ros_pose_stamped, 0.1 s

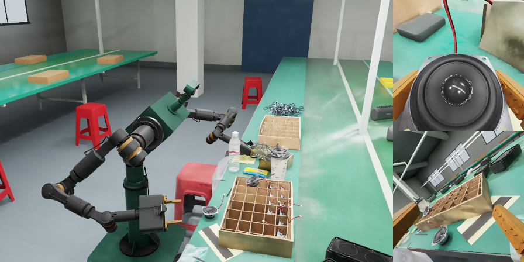R 433 -563 144, 95 29 7, 27 -74 -61, 72. L 653 327 34, 80 34 -50, 39 -92 1, 65. Base. Camera 777 -1673 897, -22 91 -34, 97 24 0
right_pose: {position: {x: 0.4328, y: -0.5633, z: 0.1437}, orientation: {x: -0.671, y: 0.123, z: -0.649, w: 0.337}}
right_gripper: {position: 0.0720}
left_pose: {position: {x: 0.6528, y: 0.3270, z: 0.0343}, orientation: {x: -0.848, y: -0.174, z: -0.492, w: 0.097}}
left_gripper: {position: 0.0655}
base: {forward: 0.0000, left: 0.0000, turn_left: 0.000}

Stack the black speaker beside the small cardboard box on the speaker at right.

right_pose: {position: {x: 0.4329, y: -0.5632, z: 0.1437}, orientation: {x: -0.671, y: 0.123, z: -0.649, w: 0.337}}
left_pose: {position: {x: 0.6519, y: 0.3278, z: 0.0438}, orientation: {x: -0.849, y: -0.173, z: -0.489, w: 0.100}}
left_gripper: {position: 0.0564}
base: {forward: -0.0001, left: 0.0001, turn_left: 0.001}
